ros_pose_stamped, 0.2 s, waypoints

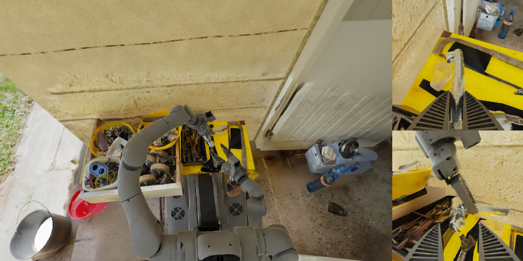R 478 -72 145, 85 43 -29, 45 -89 0, 67. L 600 -58 131, 16 -46 -87, -94 -33 0, 22. Camera 5 53 1199, 50 -1 -87, -6 -100 -2
right_pose: {position: {x: 0.4780, y: -0.0717, z: 0.1448}, orientation: {x: -0.782, y: -0.189, z: -0.578, w: 0.137}}
right_gripper: {position: 0.0668}
left_pose: {position: {x: 0.5997, y: -0.0583, z: 0.1313}, orientation: {x: 0.790, y: -0.559, z: 0.205, w: 0.145}}
left_gripper: {position: 0.0221}

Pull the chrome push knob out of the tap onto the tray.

right_pose: {position: {x: 0.4775, y: -0.0683, z: 0.1456}, orientation: {x: -0.781, y: -0.191, z: -0.578, w: 0.139}}
right_gripper: {position: 0.0680}
left_pose: {position: {x: 0.6015, y: -0.0608, z: 0.1344}, orientation: {x: 0.786, y: -0.563, z: 0.208, w: 0.150}}
left_gripper: {position: 0.0000}
